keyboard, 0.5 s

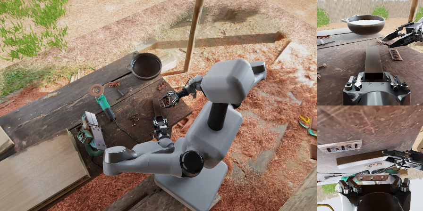R 34 1155 703, -87 36 -33, 27 -20 -94, 83. L 7 1216 637, -14 40 90, 99 0 15, 46. Camera 1228, 0 86 51, 100 -1 0

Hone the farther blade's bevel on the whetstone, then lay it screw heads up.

R> d7 r2 s4 k30 e11 l11 x22 L> x46
